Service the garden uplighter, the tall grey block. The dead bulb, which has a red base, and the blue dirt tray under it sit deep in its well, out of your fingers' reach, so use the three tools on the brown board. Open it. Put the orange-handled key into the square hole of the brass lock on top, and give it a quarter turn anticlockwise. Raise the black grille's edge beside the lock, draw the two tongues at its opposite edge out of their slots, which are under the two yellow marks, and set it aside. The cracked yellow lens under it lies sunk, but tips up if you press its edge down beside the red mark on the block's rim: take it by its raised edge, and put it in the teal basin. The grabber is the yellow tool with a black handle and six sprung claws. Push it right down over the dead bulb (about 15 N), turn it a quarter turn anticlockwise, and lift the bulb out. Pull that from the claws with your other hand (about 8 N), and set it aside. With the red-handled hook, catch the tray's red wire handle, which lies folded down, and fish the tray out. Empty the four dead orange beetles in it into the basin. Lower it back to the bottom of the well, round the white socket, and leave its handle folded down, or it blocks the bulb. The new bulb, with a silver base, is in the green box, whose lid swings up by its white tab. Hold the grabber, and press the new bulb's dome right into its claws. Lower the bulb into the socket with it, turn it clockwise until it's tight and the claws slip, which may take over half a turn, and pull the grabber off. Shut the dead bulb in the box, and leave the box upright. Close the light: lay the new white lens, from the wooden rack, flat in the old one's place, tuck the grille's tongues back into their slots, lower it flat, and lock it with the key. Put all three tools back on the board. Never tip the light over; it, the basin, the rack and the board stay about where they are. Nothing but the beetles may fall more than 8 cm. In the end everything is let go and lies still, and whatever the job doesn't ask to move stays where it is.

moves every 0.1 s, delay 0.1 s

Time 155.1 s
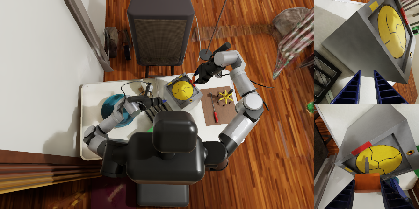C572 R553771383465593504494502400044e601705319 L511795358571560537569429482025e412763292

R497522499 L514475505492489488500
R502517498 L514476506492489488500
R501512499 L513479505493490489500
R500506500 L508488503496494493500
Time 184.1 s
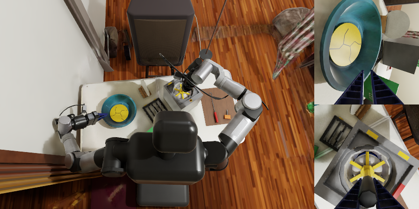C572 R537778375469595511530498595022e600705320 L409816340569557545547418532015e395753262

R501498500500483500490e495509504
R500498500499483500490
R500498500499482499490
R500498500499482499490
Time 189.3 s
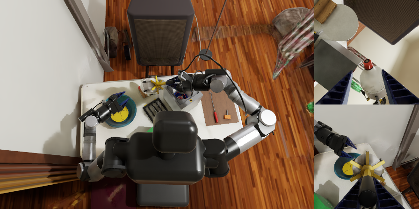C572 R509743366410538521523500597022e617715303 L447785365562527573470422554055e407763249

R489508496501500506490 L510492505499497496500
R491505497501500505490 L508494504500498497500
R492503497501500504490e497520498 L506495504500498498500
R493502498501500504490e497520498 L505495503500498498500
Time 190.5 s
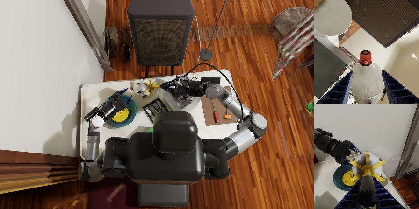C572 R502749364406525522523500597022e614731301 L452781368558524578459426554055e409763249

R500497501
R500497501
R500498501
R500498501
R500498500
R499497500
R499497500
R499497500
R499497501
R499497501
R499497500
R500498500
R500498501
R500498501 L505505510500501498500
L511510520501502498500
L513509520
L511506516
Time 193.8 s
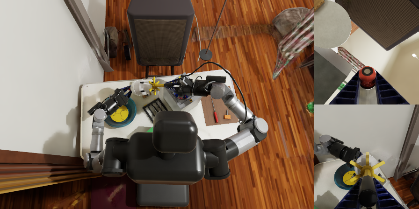C572 R508744364406524523523500597022e616732297 L454789380560523577459426554026e412769261

R503499497 L497501502
R504499497 L496502501
R504498497 L496502502
R504498497e500505497 L496502502
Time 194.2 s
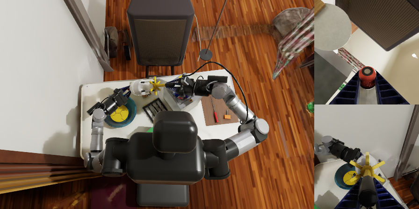C572 R509743363406524523523500597022e616732296 L453790380560523577459426554026e413769262

R503499498e499507498 L497501502
R501500498
hold
R500501498
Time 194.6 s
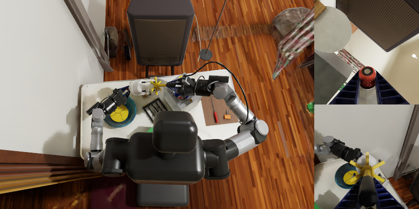C572 R510742363406525523523500597022e616734295 L452791381560523577459426554026e413769262

hold
R499501498
R499501498
R500501498
R500501498
R499501498
R499501498
R499501498
R499501498
R500501498
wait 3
L498503499502500506490
L495506499504500513490
R514495502498504497490 L498505498504500515490
R528490503496507495490 L502503497504501514490
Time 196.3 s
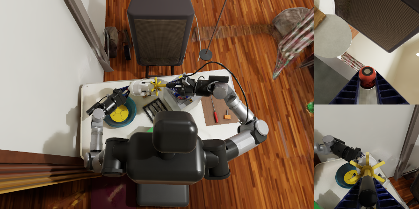C572 R511742362406526523524501597022e617733295 L450792381557526578468420550026e412769261

R529488504497507495490e514481486 L504501496504501511490
R529493506497507495490 L504501495504501510490
R532495510497507495490 L506502494504501511490
R534496511496507495490 L507502494505501511490
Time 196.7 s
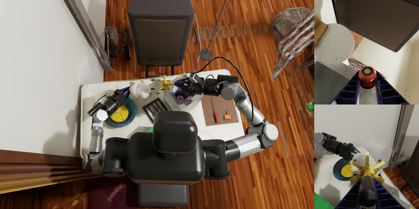C572 R523739364411534530534504594022e622724290 L451793379553530579482412545026e411768259

R522497508498505497490 L506500496503501506490
R522499509498505498490 L506500496503501506490
R530500511496507497490 L507501495505502510490
R536499515496508495490 L509502493505502511490
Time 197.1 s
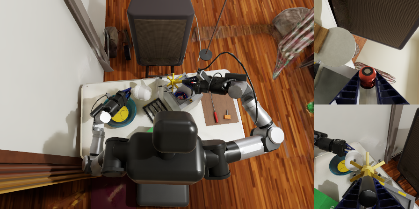C572 R536738368416541537542506590022e625718286 L454794377550531581496408538026e412767256

R522499509498505497490 L506500496503501506490
R521500509497505498490 L507500495503501505490
R529502512496507496490e501495497 L508501494505502509490
R536501515496508495490 L511501493505503510490
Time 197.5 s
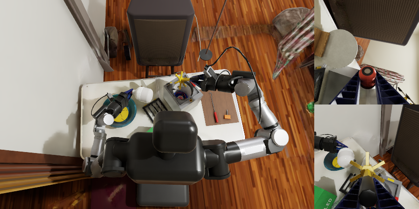C572 R545738370421546540549508587022e626714284 L455794376548532582506406533026e412767254

R522500509498505498490 L507500496503501506490
R522502509497506498490 L507500496504501506490
R530505511495507496490 L508501494506503508490
R536505514495508495490 L510501493506503509490
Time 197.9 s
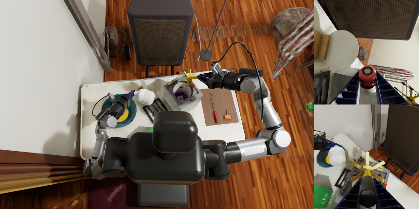C572 R557739374427552544556510582022e626712282 L458794374547531583518405526026e413768252

R522502509497506497490 L506501495503502506490
R521505508497506497490 L507500495504502506490
R529509509495508495490 L508501494506503509490
R535510511494510495490 L510502492506503509490
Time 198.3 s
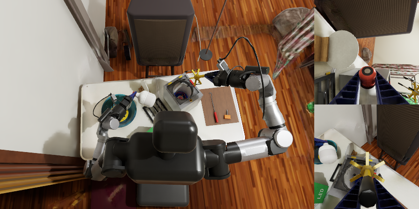C572 R570742378436560548566512574022e626708282 L461795371546530584531406516026e414767249

R521505508497506497490 L507500495503502505490
R521508506497506497490 L507500495504503505490
R528513507495509495490 L508501494506504508490
R533516508494510494490 L508503492506504509490
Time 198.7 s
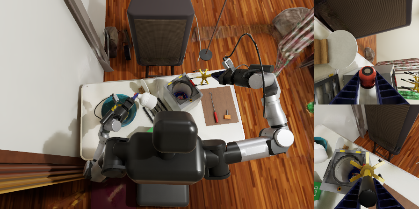C572 R578745380443565550573512567022e626706283 L464795370547528584539408509026e414767248

R530517505494510495490e500503502 L508502492507504509490
R530520504494511495490 L508502491507504509490
R527521503495510496490 L508503491506505509490
R527524502495509496490 L507503491506505509490
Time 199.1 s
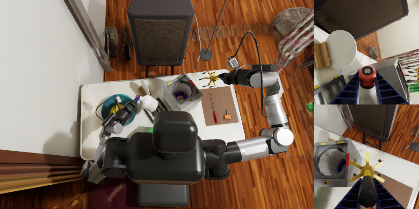C572 R592754381457574551584511553022e626706283 L467796366548525584553415495026e410764247

R528525501494510495490 L507503490506505509490
R527527500494511495490 L507504489506505508490
R514515500497506498490 L505502493503503505490
R514517499497505498490 L504503493503503505490e488490505
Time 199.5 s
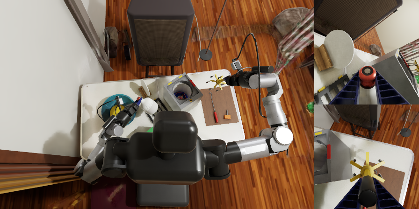C572 R601762381467580550590510543022e626707283 L469797363551524583561422485026e404759248

R520525499496508497490 L504501492506504507490e475480514
R523531498495510496490 L506504489507506509490
R514519499496506498490 L505503492504504505490e483486513
R513519498497506498490 L503504492503504505490e483484515
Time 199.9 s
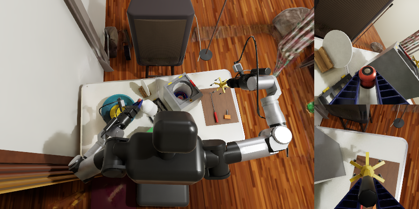C572 R609772380476585548594508532022e626709284 L470797360553521582567430475026e398754252

R518525499496508497490 L504503489505505507490
R520533495495509496490 L504504487507506508490
R512519498497506498490 L503503492504504505490
R511519498497505498490 L502504491503504505490
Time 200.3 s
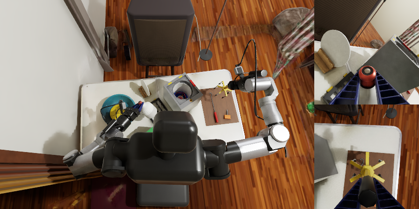C572 R615781379485587546597506522022e626712285 L471798356556520580570438466026e393749257

R515527498496508497490 L503503488506505507490
R517534496495510496490 L503504486507506508490
R510520498497506498490 L502503491504504505490
R507520499497506498490 L502503490504505505490
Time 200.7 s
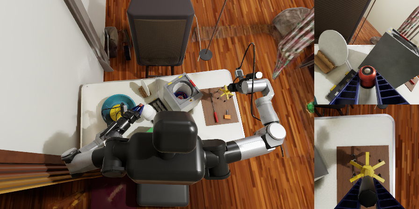C572 R621792377493591541599503510022e624716287 L472800352560519578573448456026e391746259

R510528500497510497490 L502503485506506508490
R509533497495510497490 L502505484506506508490
R505524499497506498490e494518507 L503505480507508508490
R502518501499504499490e495515504 L502506477509510511490
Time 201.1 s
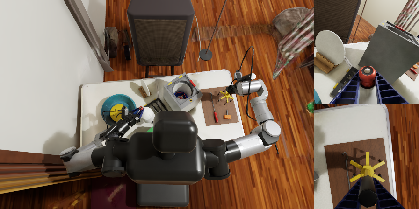C572 R625803377502593537600499499022e623721290 L473801345566517573573461444026e389743260

R501516500 L502508475509511512490
R501515499 L502508475509511511490
R501509499500500500524 L502508477510511511490
R501504499500500499524 L502508479509511511490
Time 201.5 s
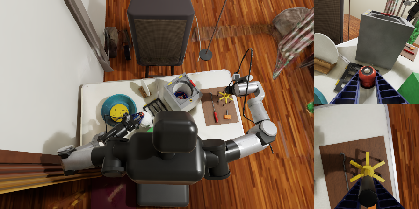C572 R625807377502593537600499497024e622725291 L473803337573518566568480430026e387739261

R501501500500500499519 L501509483509511510490
L500509487509512510490
R500487494 L500512492506508508490
R500473489 L500513497503504504490
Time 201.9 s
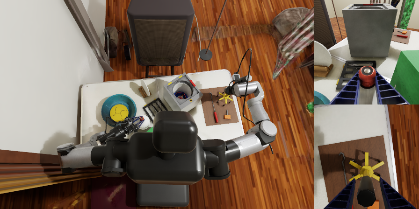C572 R625807376503593537600498497045e622724290 L474807331580521556558500418026e386738264

R501467488 L501513497
R499471488 L500512499
R500483493 L500508498
R500495497 L500503498500501500531
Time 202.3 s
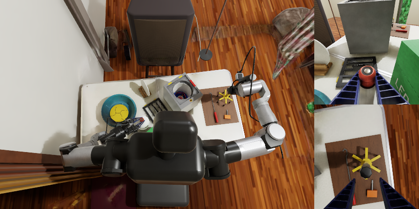C572 R624795372503593537600498497045e625716286 L473812330581522555556502417026e387740265

R500501498 L501500498500501500531
L501500499500500500524
L500501498500500500506
hold
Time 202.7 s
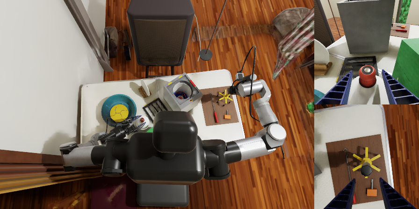C572 R624794372503593537600498497045e625716285 L474812330581522555555503417055e387741266

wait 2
L492498492
L486496488
L485496488
L493497493
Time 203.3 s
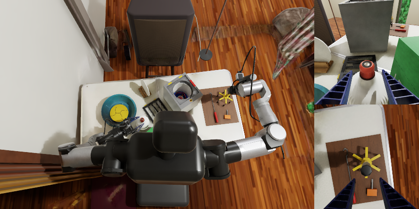C572 R624794372503593537600498497045e625716285 L470811328581521555556503417055e386738265

L494497495
L493496495
L493497494
L495498495
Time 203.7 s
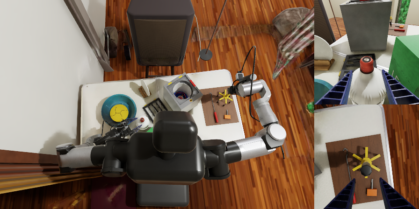C572 R624794372503593537600498497045e625716285 L467810325581521555556502417055e385735264

L495498496
L495498496
L495499496
L495499497
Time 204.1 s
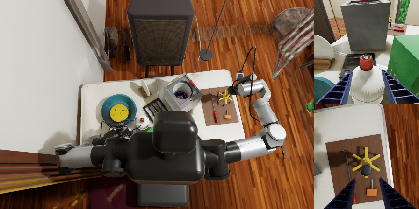C572 R624794372503593537600498497045e625716285 L465809324581521555555502417055e385734263

L496499497
L497499498
L499500500
hold
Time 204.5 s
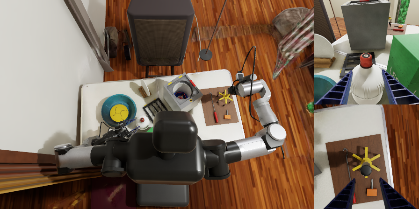C572 R624794372503593537600498497045e626715284 L464809323581521555555502417055e384733263

hold
R498502490505503496500
R495505480509506492500
R488516474510501495500
R486525476510497499500
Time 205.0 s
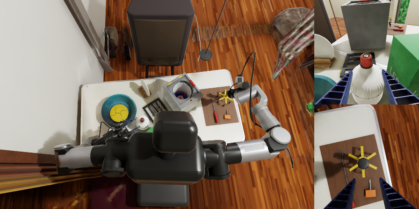C572 R623796366513587547599491490045e628711277 L464809323581521555555502417055e384733263

R488530475509497499500
R491519484506498500500
R490520483506497501500
R491522484511497501500
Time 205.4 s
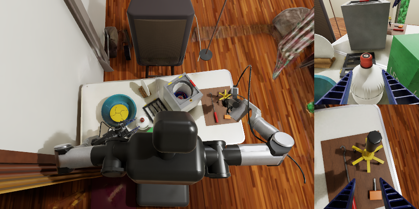C572 R621805360513581557599491491045e629710270 L464809323581521555555502417055e384733263

R487531476510497502500
R488529477511496502500
R489528477512496503500
R493525478510497503500
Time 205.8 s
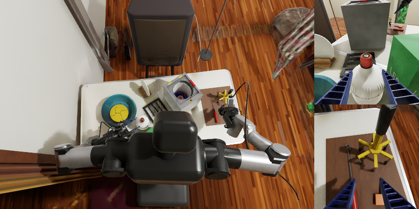C572 R616816353509570571600492496045e627721257 L464809323581521555555502417055e384733263

R495523478510497503500
R495523478512496503500e464548444
R497523477510498502500e459544450
R500521477510498502500
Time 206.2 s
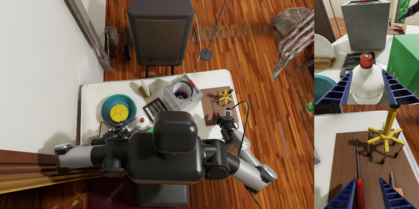C572 R612826344501557582600496501045e615740237 L464809323581521555555502417055e384733263

R499518479510496502500
R502519478508498502500
R502513485507498502500
R501513491505498502500
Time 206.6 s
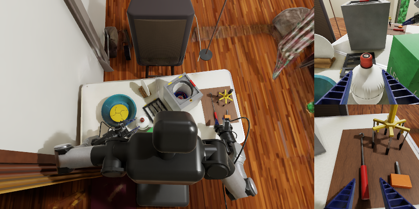C572 R610834334495544589600499507045e598754226 L464809323581521555555502417055e384733263

R501511499504498501500
R499509502504498501500
R499507502503498500500
R500506501503499500500
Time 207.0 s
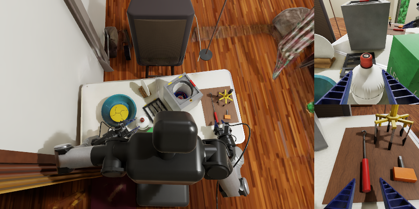C572 R609838334492540591600499509045e593759228 L464809323581521555555502417055e384733263

R500504502503499501500
R499505502
R499504502502499500500
R499503502503498501500
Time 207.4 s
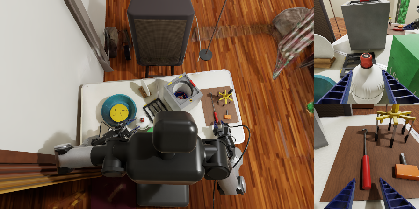C572 R609841333490538592599500511045e591761230 L464809323581521555555502417055e384733263

R501501502
R501499502
R499498502
R499498503
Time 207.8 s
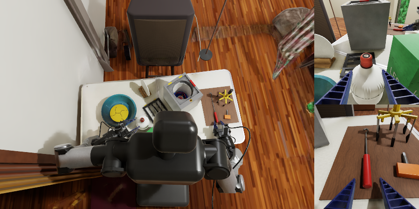C572 R609842333489536593599500512045e591763232 L464809323581521555555502417055e384733263

R500498503
R500498502
R500498502
R500498502
R500498502
R500498502
R500498502
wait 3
R498502510
R497506518
R496507518
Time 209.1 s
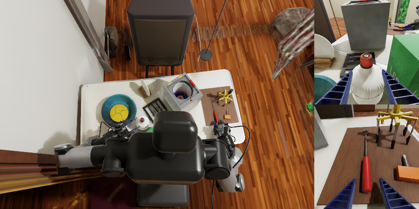C572 R609842336489536593599500512045e591763233 L464809323581521555555502417055e384733263

R497507512499501500500
R497506511
R497506511
R498504507500500500460
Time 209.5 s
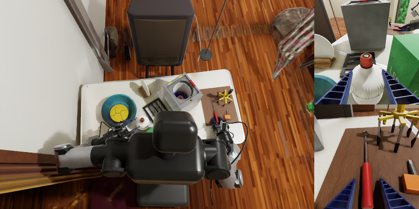C572 R608844342490536593599500511045e591766238 L464809323581521555555502417055e384733263

R499503501500500500460
R499502499499500500469
R500501499499500500485
R500501499500500499485
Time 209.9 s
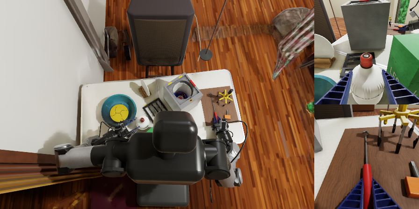C572 R608845344490536593599501511016e591767239 L464809323581521555555502417055e384733263

R500501498500500499484
R500493498
R500484499
R500479499
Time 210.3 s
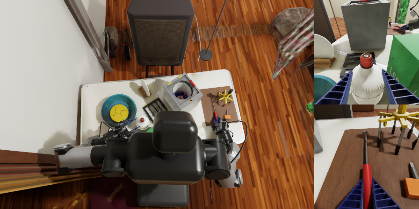C572 R608843343490536593599500510016e591766238 L464809323581521555555502417055e384733263

R498479499
R498488498
R499497499
hold
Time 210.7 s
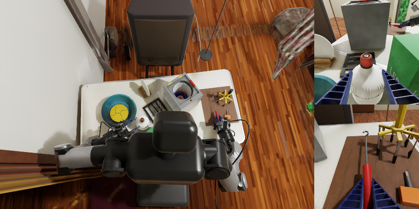C572 R608836343490536593599499511016e594761233 L464809323581521555555502417055e384733263

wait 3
R496483504498500507490
R492465508497499514490
R484455516497500515490
R479456520496502516490
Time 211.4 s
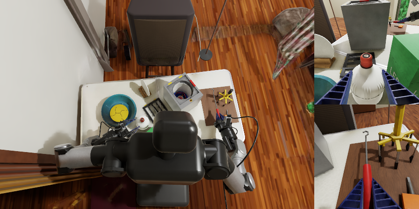C572 R606825347486537592598517508016e603753233 L464809323581521555555502417055e384733263

R473455524496503516490
R474457525494505514490
R473459525494505514490
R473459526494506514490
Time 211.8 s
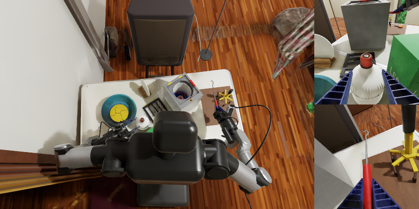C572 R599809356485540590593537499016e615742238 L464809323581521555555502417055e384733263

R475462525493507514490
R475463524493507513490
R477466521493508512490
R477467520493508512490e508489528
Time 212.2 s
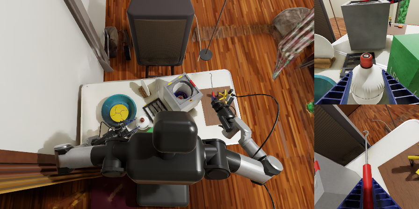C572 R590795367487546588582555483016e624732250 L464809323581521555555502417055e384733263

R478468518493509512490
R480467518493509512490
R480469516493509512490
R481471515493510511490
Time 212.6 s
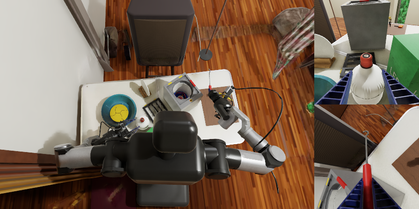C572 R583783374490554583565567464016e626728262 L464809323581521555555502417055e384733263

R480472512493510511490
R481472511492509511490
R481473510492509511490
R483473510492511510490
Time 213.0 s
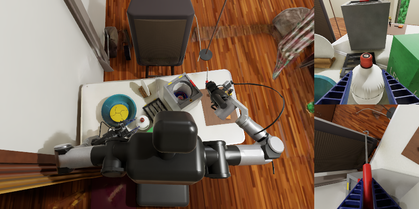C572 R575772379492563577546571447016e626727275 L464809323581521555555502417055e384733263

R482474507492511510490
R482473507492510510490
R482475505492511510490
R482474504492511510490
